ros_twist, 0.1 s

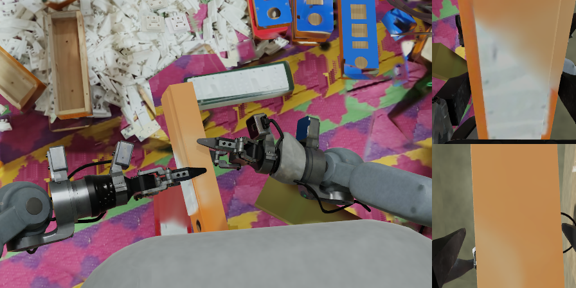R 304 42 284, 18 94 29, 5 29 -96, 96. L 256 37 277, 17 -94 -29, -4 -30 95, 73. Camera 96 16 1201, 22 -2 -97, -9 -100 0

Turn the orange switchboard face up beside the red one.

right_twist: {linear: {x: -0.016, y: -0.071, z: -0.015}, angular: {x: 0.00, y: 0.00, z: 0.00}}
right_gripper: {position: 0.096}
left_twist: {linear: {x: 0.000, y: 0.000, z: 0.000}, angular: {x: 0.00, y: 0.00, z: 0.00}}
left_gripper: {position: 0.033}
